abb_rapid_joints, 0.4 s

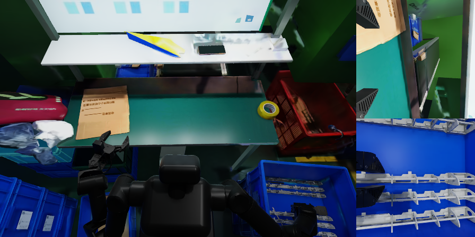R joints 52 -45 -41 -61 -119 29 -34, -14 -772 -225, -1 -27 -96, -100 7 -1, 26. L joints 33 13 54 -154 35 50 -34, 372 347 157, 92 -25 -29, -27 -96 -2, 108. Camera -126 -4 1182, 51 1 -86, 2 -100 0
T_ROB_R: MoveAbsJ [52.4,-45.3,-40.8,-61.2,-119.0,29.3,-33.9], vmax, fine, tool0;
T_ROB_R: g_MoveTo 25.9;
T_ROB_L: MoveAbsJ [32.6,13.2,53.5,-154.3,35.3,49.9,-33.8], vmax, fine, tool0;
T_ROB_L: g_MoveTo 107.8;

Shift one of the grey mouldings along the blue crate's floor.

T_ROB_R: MoveAbsJ [51.9,-45.9,-40.0,-60.0,-118.6,29.6,-33.1], vmax, fine, tool0;
T_ROB_R: g_MoveTo 0.0;
